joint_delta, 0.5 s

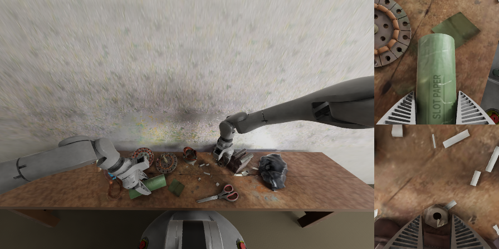R joints 52 -40 -132 -101 3 -13 55, 512 -209 24, 10 -10 -99, 70 72 0, 45. L joints 69 84 -5 -137 -34 58 -44, 338 242 46, 12 -30 -95, -92 -38 0, 65. Base. Camera 42 26 638, 84 1 -54, 1 -100 0

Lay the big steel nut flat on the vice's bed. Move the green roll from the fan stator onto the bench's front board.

R497501499501499500498501 L529453472498586507440496 B500500500
